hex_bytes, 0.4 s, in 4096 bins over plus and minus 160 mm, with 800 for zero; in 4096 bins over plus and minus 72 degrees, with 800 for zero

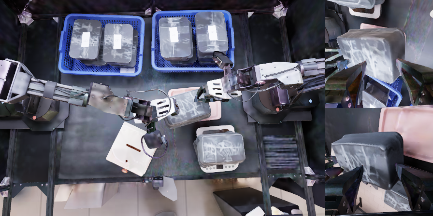R 146 762 186, -54 84 -8, 83 55 13, 56. L 32 756 141, 55 83 7, -82 56 -15, 55. Camera 952, 1 98 20, 100 -1 0

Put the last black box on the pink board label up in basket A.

74C64F89E7FB7BB7AB1CC8FD9086A08017BD7AF1C5
